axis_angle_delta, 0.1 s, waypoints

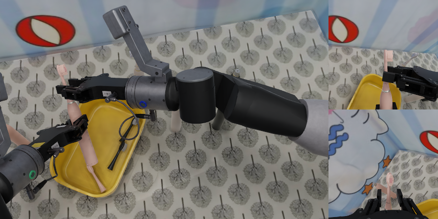R 451 205 230, 39 84 -37, 57 -54 -62, 29. L 395 209 186, 61 -46 -64, -21 -88 43, 24. Camera 126 87 837, 37 -8 -93, -20 -98 0

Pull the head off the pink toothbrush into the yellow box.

right position: 0.3 0.4 -0.1; rotation: -0.71 -0.01 -0.70 0.3; gripper: 3.0
left position: 0.0 0.1 0.0; rotation: -0.05 0.07 1.00 0.1; gripper: 0.0
